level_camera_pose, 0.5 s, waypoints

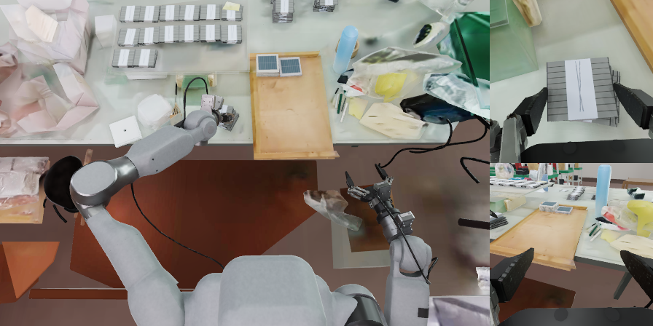R 362 1016 359, -24 29 93, 97 -2 26, 100. L -107 1141 629, 12 82 56, 98 0 -21, 77. Camera 1182, -1 94 35, 100 1 0
R591754340476529593597498526100 L473785407512582556598500479077

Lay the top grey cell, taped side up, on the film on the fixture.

L450778399481582554595500532075
